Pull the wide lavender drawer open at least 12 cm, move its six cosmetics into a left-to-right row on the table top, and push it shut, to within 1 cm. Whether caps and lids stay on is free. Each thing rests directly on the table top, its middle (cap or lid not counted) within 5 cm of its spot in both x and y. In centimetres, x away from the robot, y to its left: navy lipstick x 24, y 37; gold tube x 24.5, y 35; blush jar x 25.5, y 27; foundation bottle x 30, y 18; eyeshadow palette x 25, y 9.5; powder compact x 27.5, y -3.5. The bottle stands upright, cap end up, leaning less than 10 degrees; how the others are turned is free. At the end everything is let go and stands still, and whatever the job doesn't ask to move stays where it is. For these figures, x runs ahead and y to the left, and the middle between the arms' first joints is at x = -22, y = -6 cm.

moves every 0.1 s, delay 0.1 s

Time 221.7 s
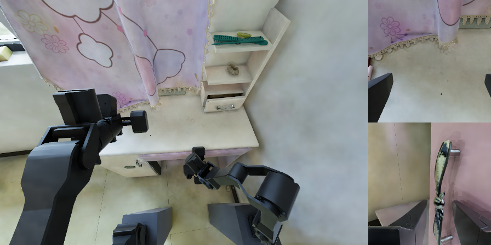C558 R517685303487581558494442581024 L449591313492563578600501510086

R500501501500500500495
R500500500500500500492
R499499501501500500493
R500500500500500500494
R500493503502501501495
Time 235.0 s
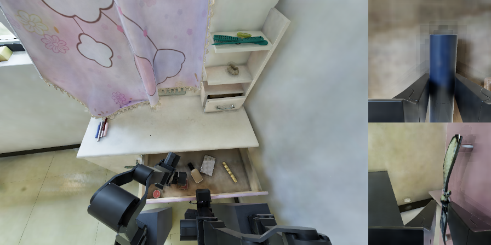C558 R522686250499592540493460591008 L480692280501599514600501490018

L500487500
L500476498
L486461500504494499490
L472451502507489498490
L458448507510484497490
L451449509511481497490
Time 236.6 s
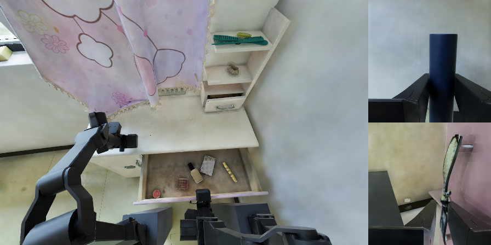C558 R522686250499592540493460591008 L418652318493595531600505505018

L458502540488500495490
L466503533488498494490
L479508521492498496490
L488511513496499498490
L494515506
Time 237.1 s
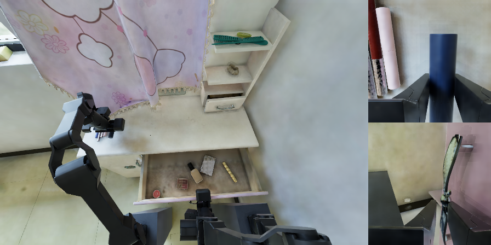C558 R522686250499592540493460591008 L404655332500599516600499506018

L498515502
L501509500499500500517
L502504499499500500517
L500500499500500500516
hold
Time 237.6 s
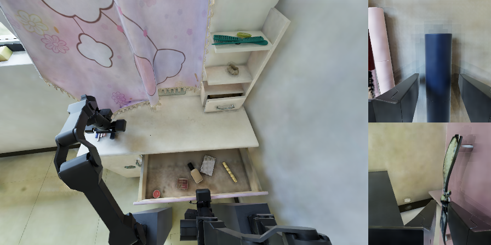C558 R522686250499592540493460591008 L403660333501599514600498506035

hold
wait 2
L500488499
L500477498
L521475494502507501500
L541480487503513502500
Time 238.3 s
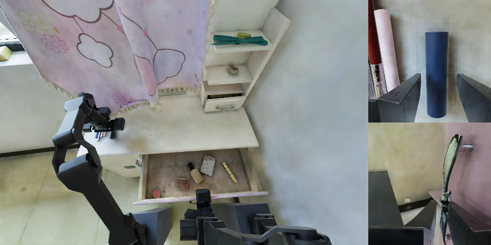C558 R522686250499592540493460591008 L405652332500599515600499505033

L559493484504520503500
L565502483504523503500
L568506482505527503500
L570506481505528503500
L569504481505532504500
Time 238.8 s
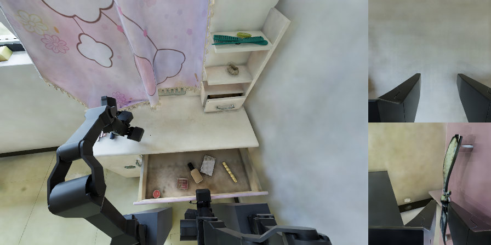C558 R522686250499592540493460591008 L437652323504597522593505464033

L569505481504536504500
L569504481503542505500
L569504481502544505500
L569503481503547505506
L569504480503549505506
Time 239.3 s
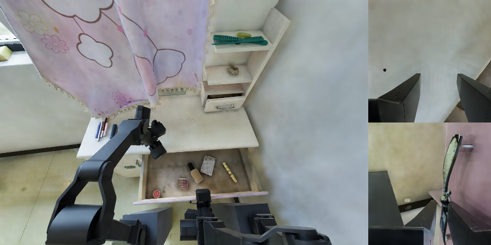C558 R522686250499592540493460591008 L471653313514597521546513412036

L569503481504550504505
L569503481504551504500
L569504481504550504500
L569504481504548503500
L568508481503541502500
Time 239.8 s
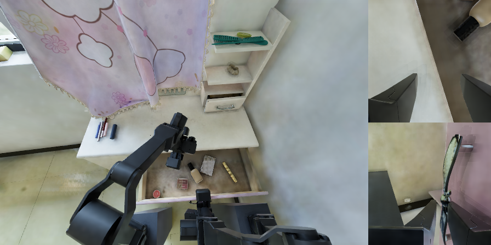C558 R522686250499592540493460591008 L505655304524596510462519409040

L568510482502537502500
L568514483499530503500
L568517484498525503500
L567519484497520503500
L566520484497518503500
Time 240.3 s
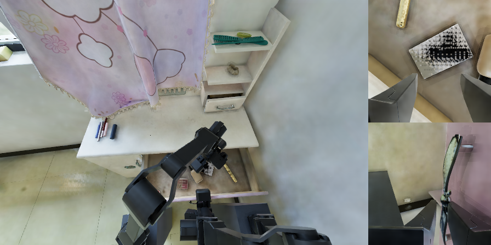C558 R522686250499592540493460591008 L538663296522597496422516439040

L560519486497514503500
L554518487497512503500
L539512491498508502500
L526508493499506502500
L512504497499503501500
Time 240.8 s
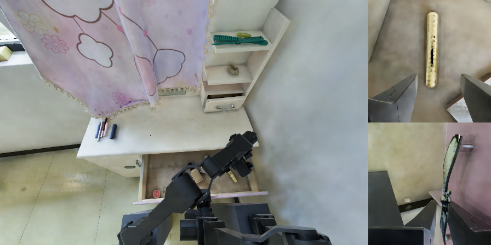C558 R522686250499592540493460591008 L560670290517598489412510453040

L505502499
hold
hold
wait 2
L501509500
L503517500
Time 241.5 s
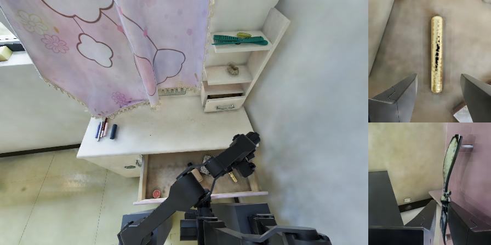C558 R522686250499592540493460591008 L562672290516598488411509455040

L505531499
L506539498
L506537497
L504532498
L503522499
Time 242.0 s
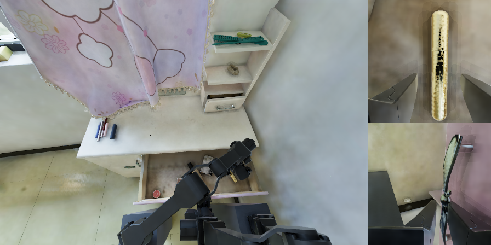C558 R522686250499592540493460591008 L564687289516598488411509455040

L501515499
L501508500500499500493
L500504500500499500493
L500501500500500500463
L502497501501500499472
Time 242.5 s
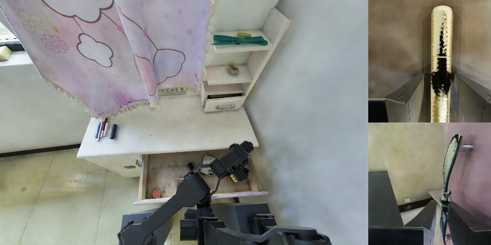C558 R522686250499592540493460591008 L563692288515598487411507454019

L500499500501500500481
L500500500501500500487
L500500500500500500487
L500500500500500500487
hold
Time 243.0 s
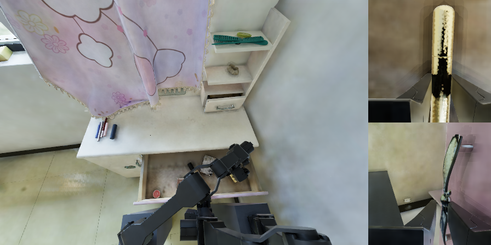C558 R522686250499592540493460591008 L564692289516598488411509455014

L498490500
L497478500
L485463500501498498490
L472455501503496496490
L458454500505494494490
L450457499506492493490
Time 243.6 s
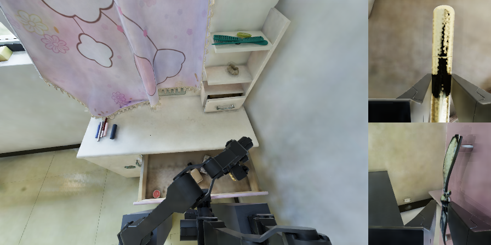C558 R522686250499592540493460591008 L554674289521597492414515451014

L444463501505486494490
L442466505503481495490
L439473510500473496490
L437478514499467496490
L435485518497460497490
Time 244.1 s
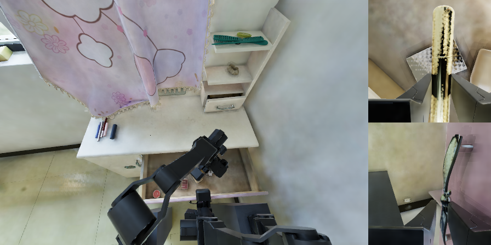C558 R522686250499592540493460591008 L528659291528596505435523428014

L435489520495456497490
L435491521495453496490
L434492521495452496490
L435493521495451495490
L436492522496451494490
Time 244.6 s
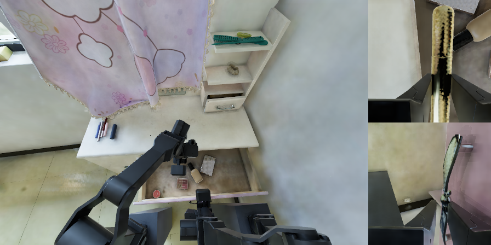C558 R522686250499592540493460591008 L493653302521595521516517403014

L435491522497451494490
L434491522497451494490
L434491522498452493490
L434492523498453493490
L435495523498459495490
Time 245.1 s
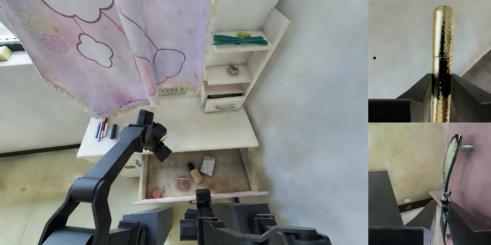C558 R522686250499592540493460591008 L461650313509595529585508447014

L435497524497463496490
L436500526496470496490
L437502527494475497490
L439505527493482497490
L441507526492486497490
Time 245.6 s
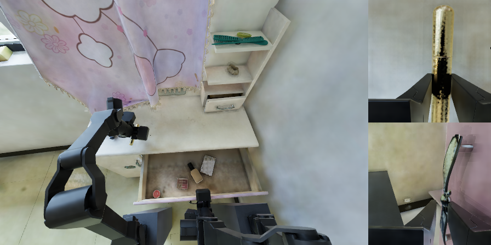C558 R522686250499592540493460591008 L433650325500597524600502492014

L452506523494490498490
L462504519495493499490
L477508512497496499490
L487513506498497499490
L495515503
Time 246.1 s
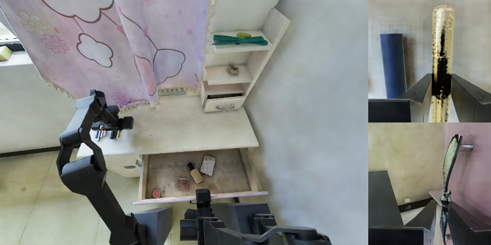C558 R522686250499592540493460591008 L413655334500599514600499506014

L498514502
L500508501500500500516
L502503500500501500516
L501499500500500500516
hold
